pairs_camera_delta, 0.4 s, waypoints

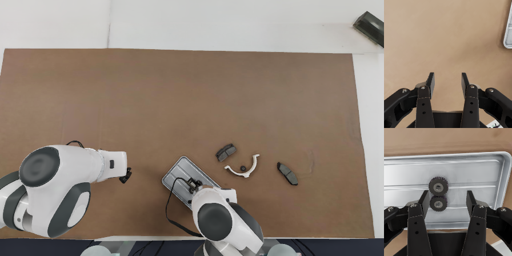R 37 239 693, -3 15 99, 73 68 -8, 54. L -250 138 647, 5 21 98, 75 63 -17, 45. Camera 764, 2 -13 -99

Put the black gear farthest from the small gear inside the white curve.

R: position x=-13 y=-6 z=+24 rotation rx=+0.9 ry=+0.3 rz=+0.5 grip=-1 | L: position x=+0 y=+0 z=+0 grip=-1
